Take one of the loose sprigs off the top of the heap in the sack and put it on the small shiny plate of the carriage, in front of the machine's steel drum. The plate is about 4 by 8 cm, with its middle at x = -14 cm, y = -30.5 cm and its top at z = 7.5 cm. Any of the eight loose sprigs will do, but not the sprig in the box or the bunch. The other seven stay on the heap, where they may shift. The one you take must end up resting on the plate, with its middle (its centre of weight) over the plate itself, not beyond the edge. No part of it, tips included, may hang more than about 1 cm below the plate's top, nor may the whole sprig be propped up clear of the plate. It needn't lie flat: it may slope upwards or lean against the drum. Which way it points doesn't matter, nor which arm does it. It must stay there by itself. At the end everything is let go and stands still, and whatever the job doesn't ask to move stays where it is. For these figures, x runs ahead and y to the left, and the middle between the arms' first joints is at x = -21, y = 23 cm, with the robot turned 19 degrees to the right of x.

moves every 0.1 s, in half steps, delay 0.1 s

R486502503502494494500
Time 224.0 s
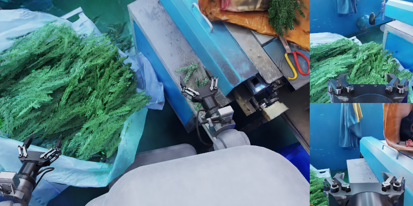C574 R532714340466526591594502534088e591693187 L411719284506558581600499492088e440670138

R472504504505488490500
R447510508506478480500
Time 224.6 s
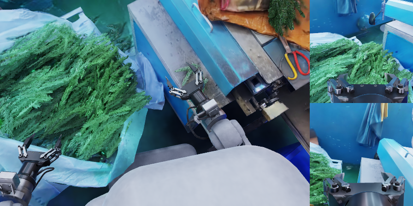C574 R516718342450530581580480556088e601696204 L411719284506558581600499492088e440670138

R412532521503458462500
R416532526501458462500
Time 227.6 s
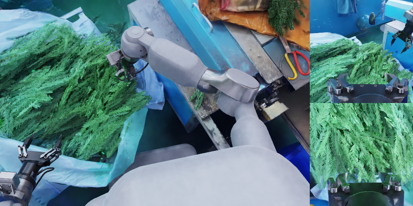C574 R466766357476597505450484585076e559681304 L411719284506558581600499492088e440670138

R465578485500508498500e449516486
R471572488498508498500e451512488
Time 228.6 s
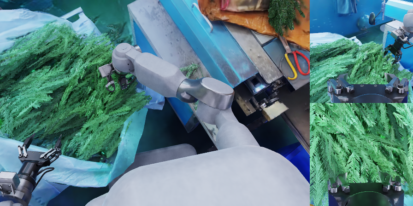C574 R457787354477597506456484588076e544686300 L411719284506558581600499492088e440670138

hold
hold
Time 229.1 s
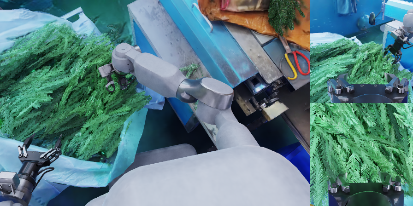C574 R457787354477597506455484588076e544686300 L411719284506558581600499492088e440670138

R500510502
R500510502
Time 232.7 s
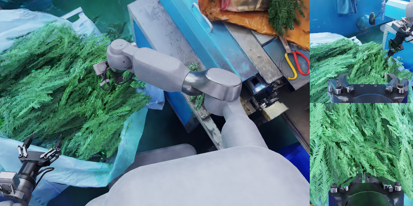C574 R455775352478597506456485588003e549679305 L411719284506558581600499492088e440670138

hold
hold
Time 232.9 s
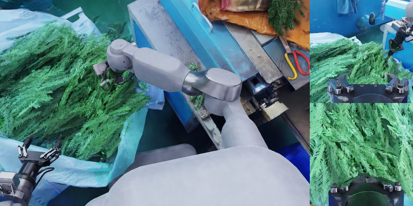C574 R455775352478597506456485588000e549679305 L411719284506558581600499492088e440670138

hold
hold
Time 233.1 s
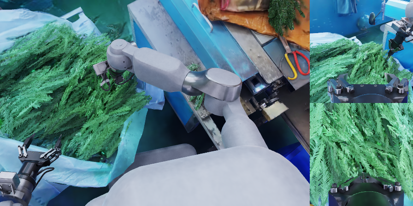C574 R455775352478597506456485588000e549679305 L411719284506558581600499492088e440670138

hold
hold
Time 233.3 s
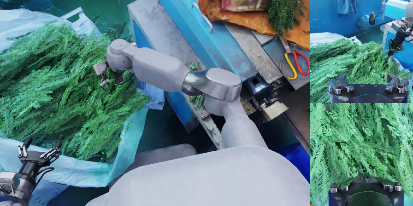C574 R455775352478597506456485588000e549679305 L411719284506558581600499492088e440670138

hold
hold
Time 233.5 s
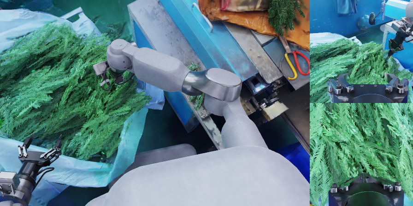C574 R455775352478597506456485588000e549679305 L411719284506558581600499492088e440670138

R502482498502498500540
R504464494504496498540
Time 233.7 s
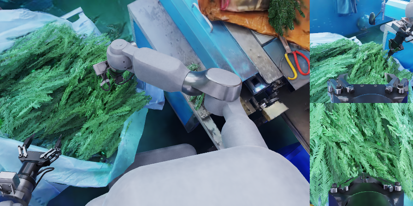C574 R455775351478597506456485588004e550679305 L411719284506558581600499492088e440670138

R513434487506494498540
R518414477508490497540
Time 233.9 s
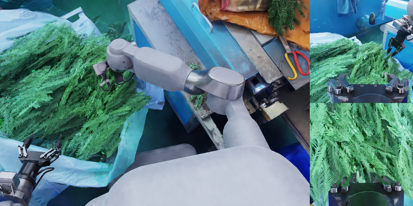C574 R456770351479597507455484588034e552678306 L411719284506558581600499492088e440670138

R537404457512488497540
R549402438514486497536
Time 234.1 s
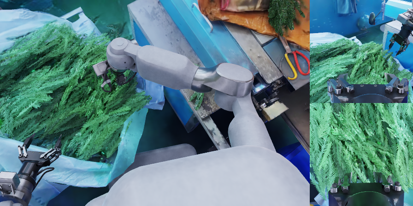C574 R460762348480598510452482586059e558675308 L411719284506558581600499492088e440670138

R569422419514484497520
R573436413514482497508
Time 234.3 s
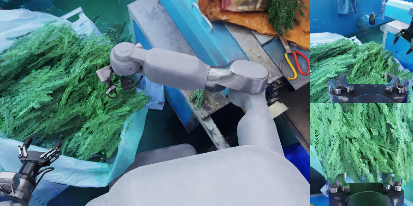C574 R466753343482597514448478583083e567674308 L411719284506558581600499492088e440670138

R580464400510484499500e590558433
R580472400510486499500
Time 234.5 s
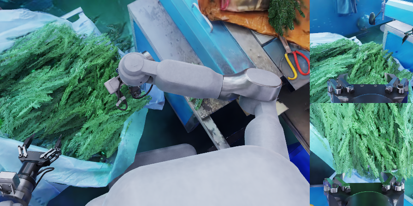C574 R475748335483597518443475579087e577678303 L411719284506558581600499492088e440670138

R586488398510486497500
R584496400510486499500
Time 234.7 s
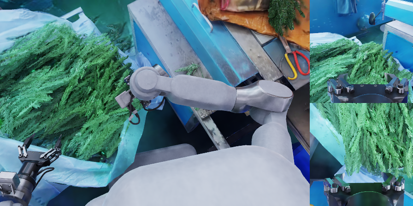C574 R484746325484596522440473575087e586682296 L411719284506558581600499492088e440670138

R588510403510486497500
R590516405510486497500
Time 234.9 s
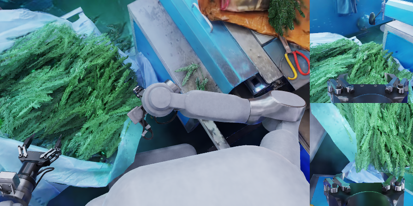C574 R493747317484595525436471571087e595683289 L411719284506558581600499492088e440670138

R579524410508488497500
R571526419508488497500e572494421
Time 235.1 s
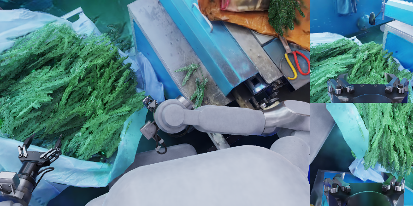C574 R502749308484595528433469567087e604683282 L411719284506558581600499492088e440670138

R553524436506490496500
R546522445504494498500
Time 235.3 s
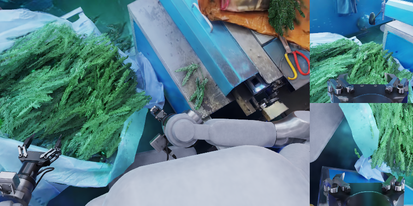C574 R509751302484594531430467563087e611682275 L411719284506558581600499492088e440670138

R529514466504496498500e530502446
R522514474e518512447
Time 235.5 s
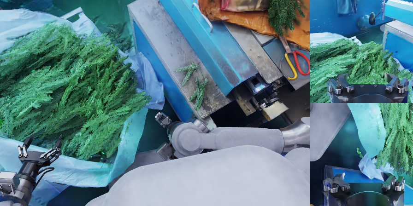C574 R513753297484593533429466561087e615681270 L411719284506558581600499492088e440670138

R507506487
R504500496
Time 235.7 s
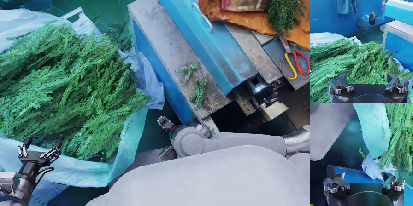C574 R514755295485593532428467561087e616683266 L411719284506558581600499492088e440670138

hold
hold
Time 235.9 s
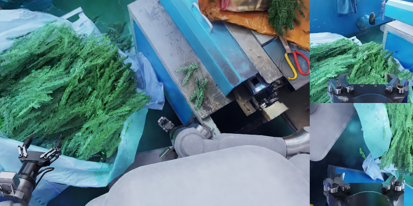C574 R515755295485593532428467561087e617683265 L411719284506558581600499492088e440670138

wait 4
R487494511498500502471
R472490522498500504471
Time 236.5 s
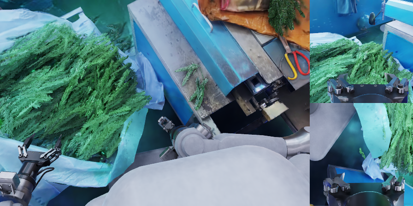C574 R514754295484593532428467561083e616683265 L411719284506558581600499492088e440670138

R450482546497504508479e461538505
R439480557493504510495e447546508
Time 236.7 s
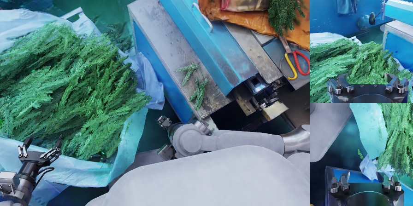C574 R511753298483593531429466561061e614685267 L411719284506558581600499492088e440670138

R426480574493506511500
R419482588493508511500
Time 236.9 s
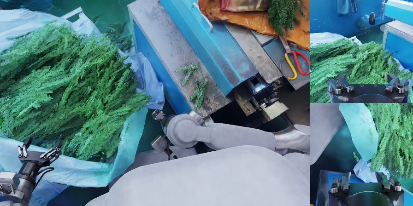C574 R504751304479593529431465563059e608689268 L411719284506558581600499492088e440670138

R414488596493508513500
R418494598491508513500
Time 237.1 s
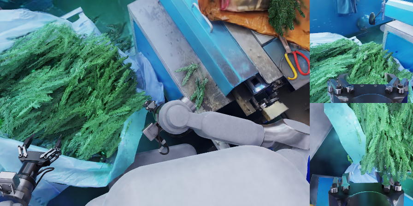C574 R495749312475593527434464566059e601693272 L411719284506558581600499492088e440670138

R420502600491510511500
R420506602491510511500
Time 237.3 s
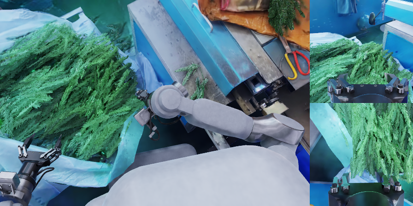C574 R486748321471593524437463568059e593695277 L411719284506558581600499492088e440670138

R422514598491508511500
R426518601491508511500
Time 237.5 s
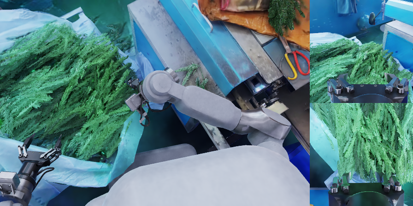C574 R478749331468592522441462571059e584697281 L411719284506558581600499492088e440670138

R426528599491508511500
R428534599489508511500e426482548
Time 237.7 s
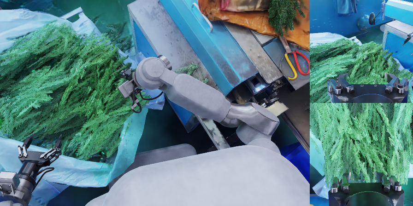C574 R469750341464591521444461573059e576697285 L411719284506558581600499492088e440670138

R439540584489508511500e436478545
R450542578493508508500
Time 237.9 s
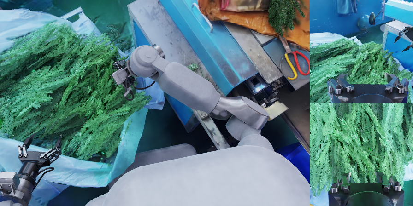C574 R461753350459590518448461576059e569696289 L411719284506558581600499492088e440670138

R460546551494506506500
R467540538494504506500
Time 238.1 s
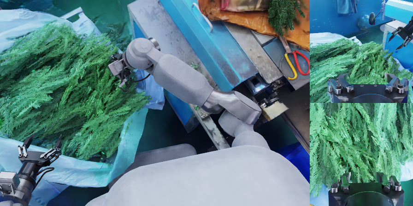C574 R456757357457589517450461578059e563694292 L411719284506558581600499492088e440670138

R482532523496504502500e477486516
R487524513496502502500e489486517
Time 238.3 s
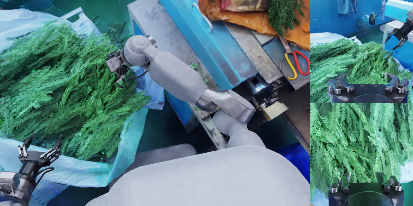C574 R453760360456588516452461579059e559694293 L411719284506558581600499492088e440670138

R496514504
R502508500
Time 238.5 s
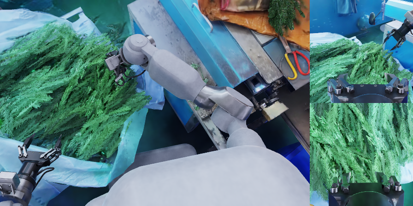C574 R452762361455588516453462579059e558692294 L411719284506558581600499492088e440670138

hold
hold
